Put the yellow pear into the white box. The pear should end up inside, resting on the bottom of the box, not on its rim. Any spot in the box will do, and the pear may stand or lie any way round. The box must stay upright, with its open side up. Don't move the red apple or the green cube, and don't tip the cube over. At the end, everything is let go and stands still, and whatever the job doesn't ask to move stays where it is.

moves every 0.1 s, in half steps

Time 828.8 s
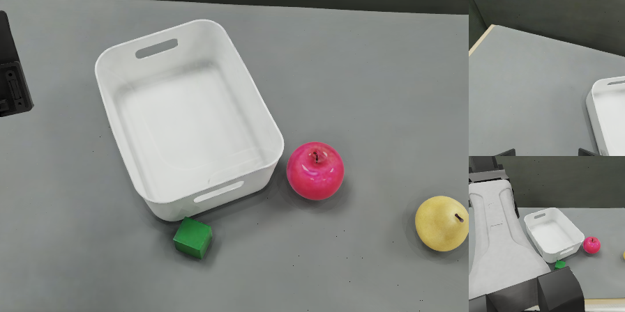C559 R429626341479569569596501528074

R530502495500508500500
R559504490500516500500
R585506485498524500500
R594518478494526501500
R590534473490524499500
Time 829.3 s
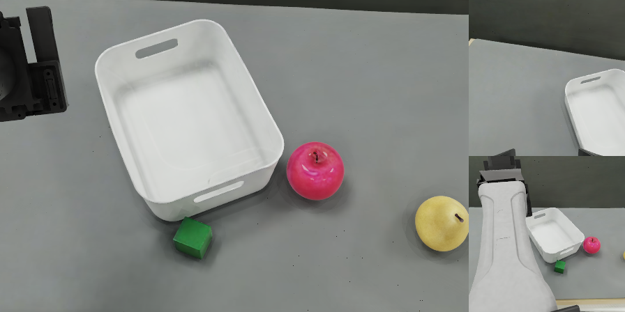C559 R440622341488565575599501515074

R583544467486520499500
R581546466484518500500
R581544464484516502500
R579544462484516502500
R576548460484516502500
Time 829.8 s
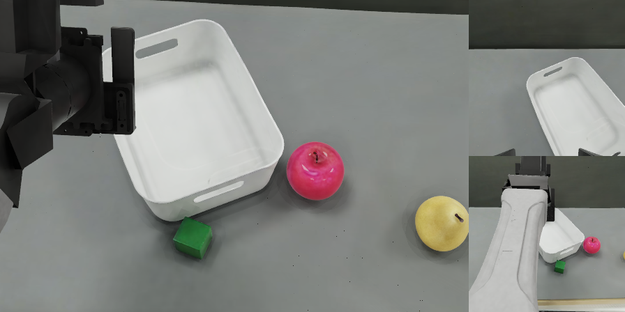C559 R460623339503565576600501495074

R572548461482516504500
R573548463482516504500
R575548462484516506500
R573550464484516506500
R573554466483516508500
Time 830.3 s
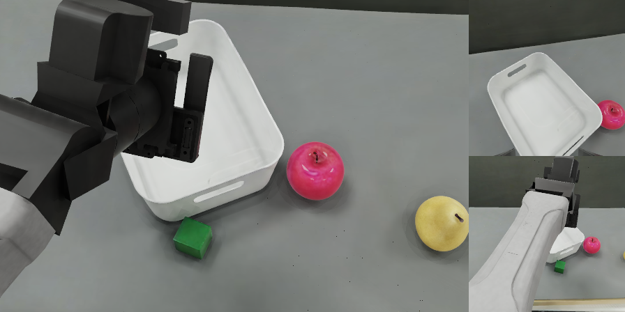C559 R481625333519565573597501475074

R571554471485514508500
R572558475485514508500
R574556478487516507500
R575552482489516507500
R577550484489516507500
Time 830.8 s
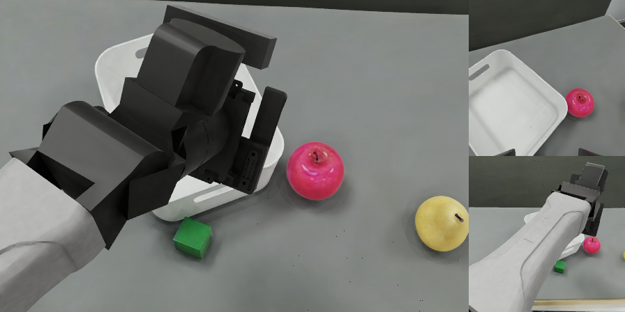C559 R497629328530569566591501458074

R581546486491518507500
R583540488493518507500
R586530491496518504500
R588524493498518502500
R588522495500518500500
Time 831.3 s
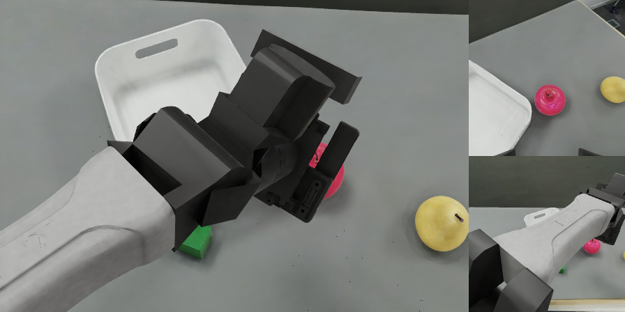C559 R514635323538572558582502443074

R590526493498518500500
R592530493498520502500
R594532491498522502500
R593534489496524502500
R593536487496526502500
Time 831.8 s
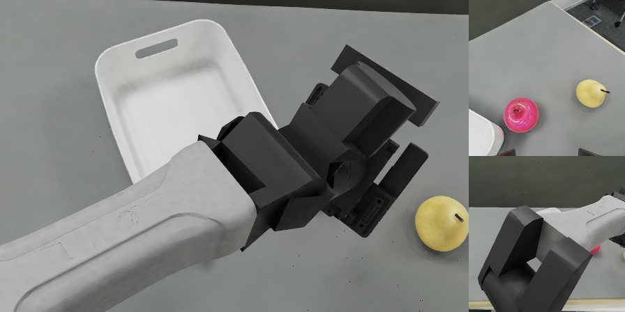C559 R531638322546572552574502433074

R595538486496528502500
R597542484496530502500
R595546484496532502500
R585546485496530502500
R567542487496524502500
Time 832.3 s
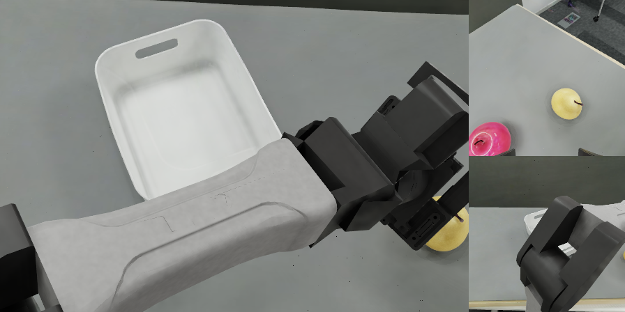C559 R548643320553572544563501422074

R555542488496522502500
R547540491496518502500
R543542492496518504500
R537540492496516504500
R533540491494514505500
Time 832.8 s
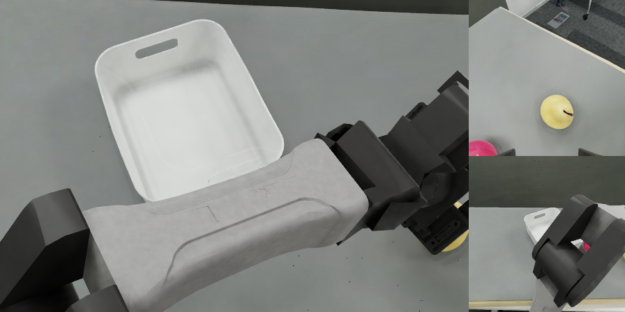C559 R555647320557572540556501417074

R529536491494514505500
R525534491496512504500
R523536490496512504500
R521540490496510504500
R521542492494510505500
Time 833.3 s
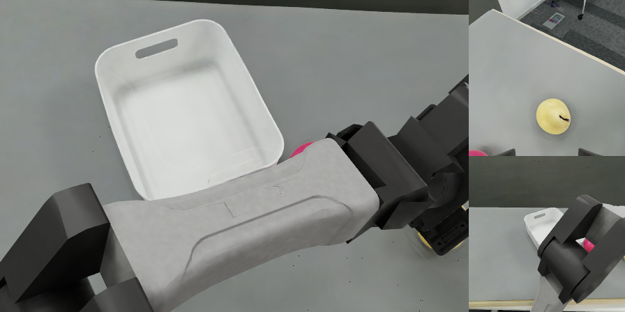C559 R557648320558572538553501415074

R517540492494510505500
R513534491494508505500
R511530491496506504500
R509528493496506504500
R509530493496506504500
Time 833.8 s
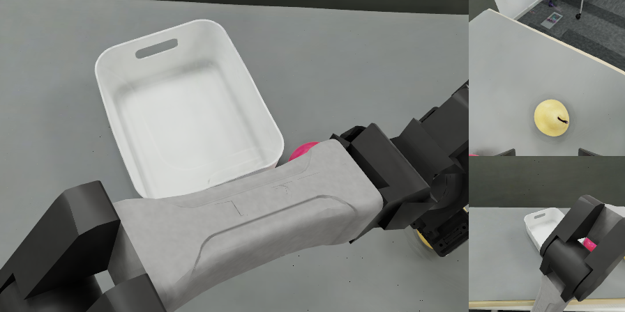C559 R558649320559572537552501414074

R507530491494506505500
R505528491494504505500
R503518492496502504500
R502508496
hold
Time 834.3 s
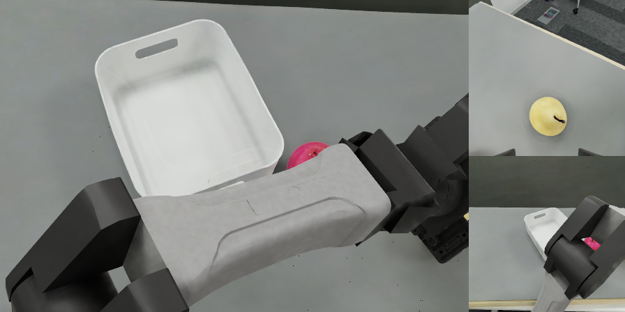C559 R559653319558574534550500413074

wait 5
R496502500
R513524509
R530548517
R543566524
R543564524
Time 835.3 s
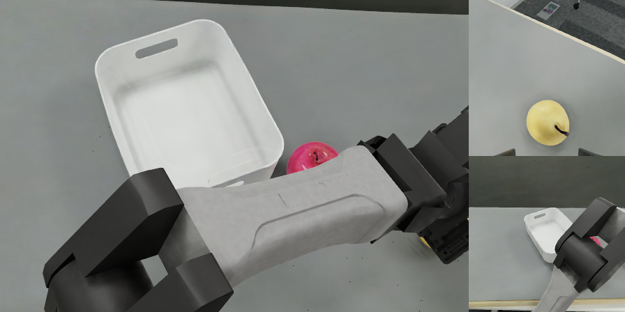C559 R563661321556576532550500413074

R538542520
R538520520505500491500
R538506520507500489500
R534506519507500489500
R528510515505500491500
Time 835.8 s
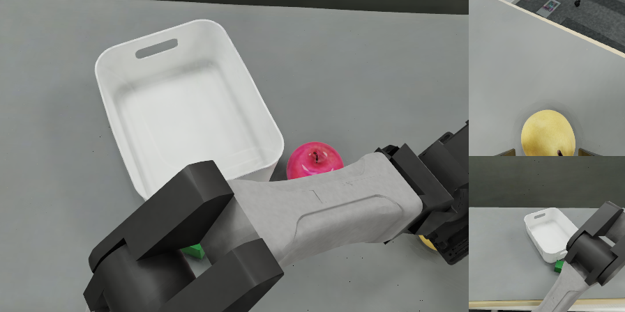C559 R568668324556576533550500413074

R521512512503500494500
R521510510503500494500
R521506510503500494500
R519504510503500494500
R519504510503500494500
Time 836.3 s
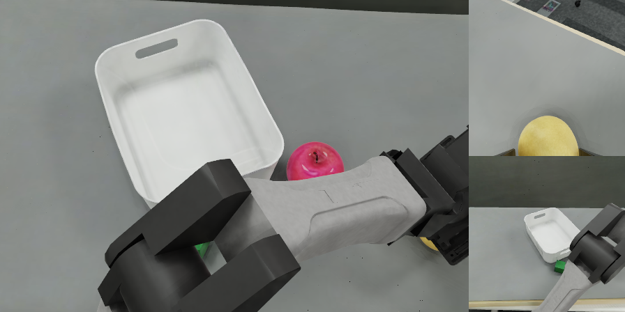C559 R569672325557576533550500413074

R517502506
R513500507
R511496505
R511494505
R511494505
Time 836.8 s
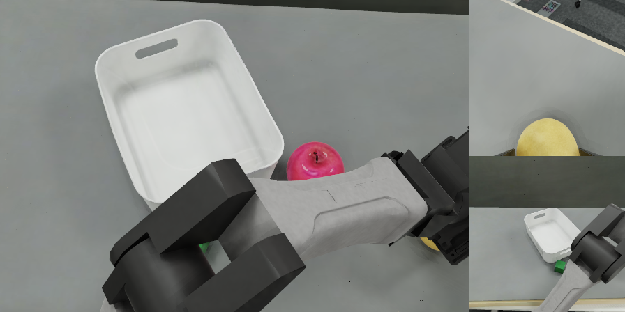C559 R570672325557575533550500413074

R510494503
R508496503
R504500502
hold
hold
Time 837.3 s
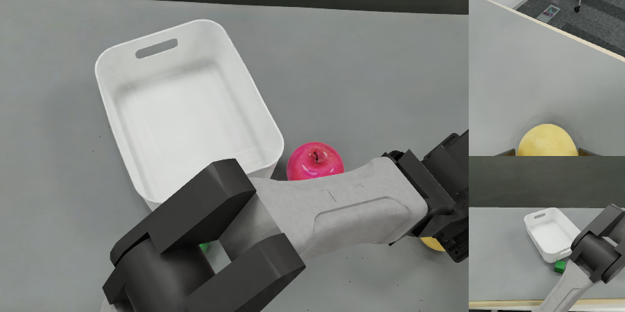C559 R572671326559573534550500413074

hold
R498504498
R498504498
R498504498
R498502498
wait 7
R498500498500500502495
R498502498500500502495
R498502498500500502490
R498502498500500502490
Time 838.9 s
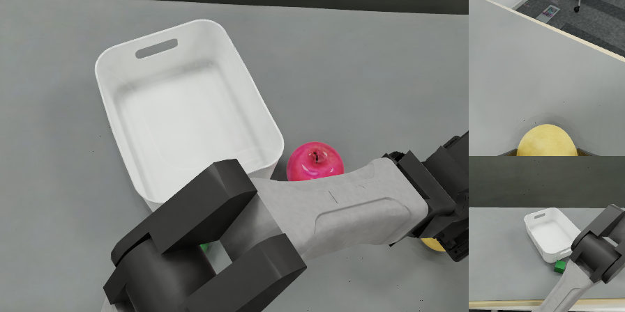C559 R572672326559573534550500413067

R496502500500500502490
R496502500500500502490
R496502500500500502495
R496502500500500502495
R496500500500500502495
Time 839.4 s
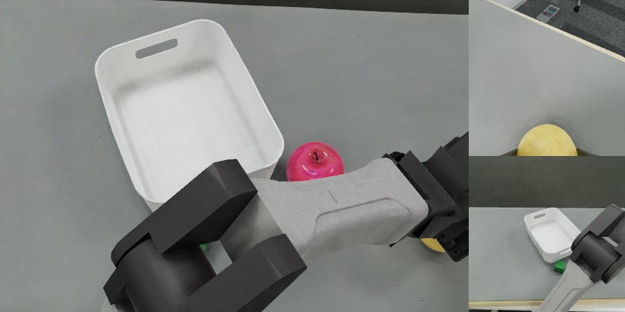C559 R572672326559573534550500413065

R498500500500500502505
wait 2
R496472500498494500500
R494442501498490500500
R483402510500482500500
R474366519502474496500
R453348529503470494500
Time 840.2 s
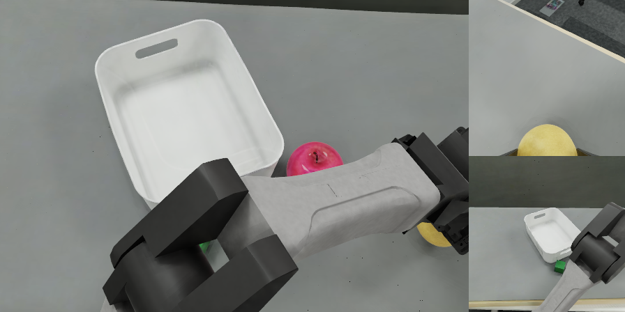C559 R570665326554577534553501415065

R431336537505466491500
R441366532505472489500
R434386543505472489500
R430408543505472491500
R420414544503472494500
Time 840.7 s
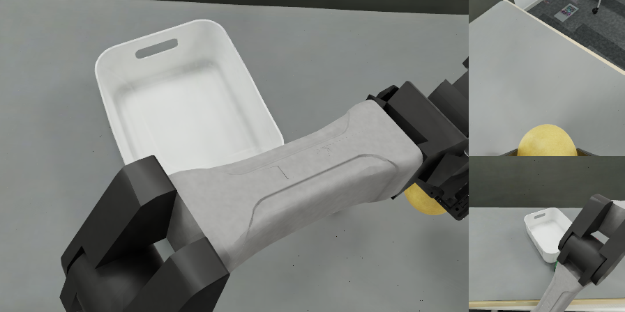C559 R560649330549577540562501422065

R416406547505472491500
R412400549507472489500
R413400551509472489500
R412406549509474489500
R410414547507474489500
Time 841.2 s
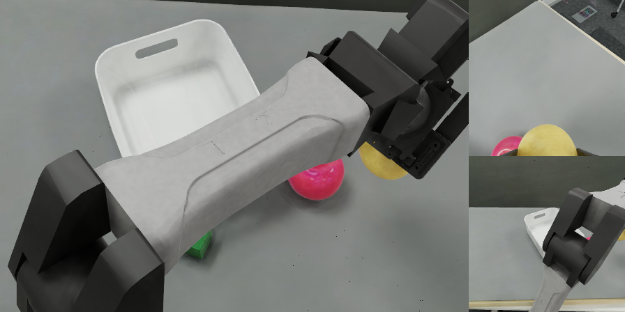C559 R546640338543577546572501430065

R408422547507474491500
R408426545507476491500
R408430543509478491500
R408434541509478489500
R408440540509480489500
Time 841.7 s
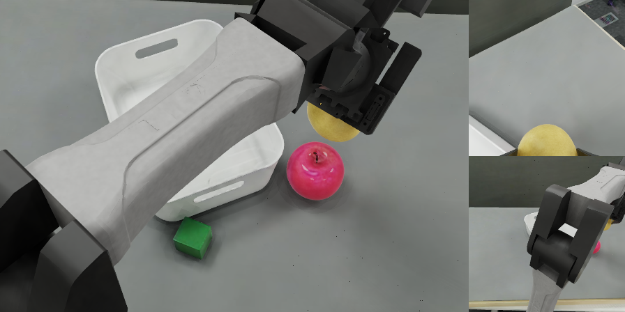C559 R531634347537577552580501441065

R405452538507482491500
R405468534505482493500
R406480530504484496500
R410488527504486496500
R412488529505486493500
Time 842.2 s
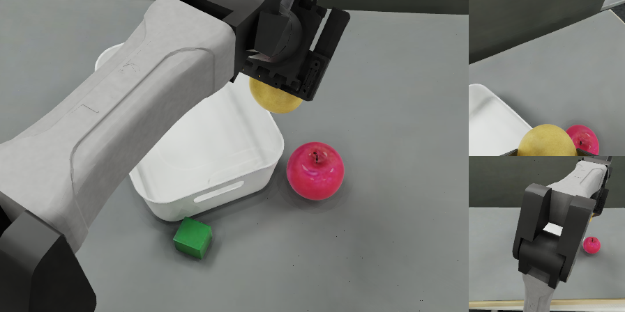C559 R511633356528577557588502453065

R415490531507486491500
R419490534509486491500
R427494537513486491500
R440492538517488488500
R457486532517492488500
